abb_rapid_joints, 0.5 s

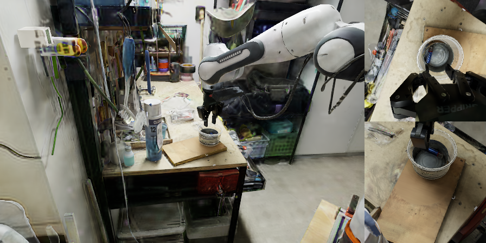R joints -4 17 -5 -100 3 118 0, 631 -98 107, -1 0 -100, 19 98 0, 46. Camera 85 634 561, 63 -64 -44, -71 -71 1
MoveAbsJ [-4.4,17.2,-5.2,-100.4,2.7,118.1,-0.4], vmax, fine, tool0;
g_MoveTo 45.6;

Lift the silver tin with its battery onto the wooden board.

MoveAbsJ [-2.7,17.1,-5.7,-105.1,3.0,122.6,13.7], vmax, fine, tool0;
